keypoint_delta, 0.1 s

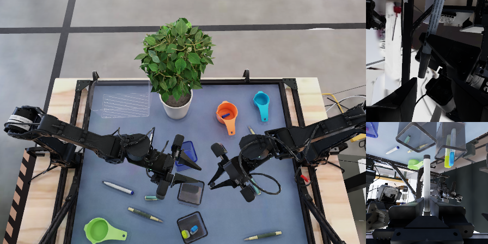R 93 789 155, -77 47 -44, 53 7 -84, 11. L 41 749 178, 95 10 -29, 28 9 95, 33. Camera 1035, 1 91 41, 100 -1 0

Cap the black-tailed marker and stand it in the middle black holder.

R448503507553529450551529477 L444493508491543497487539490
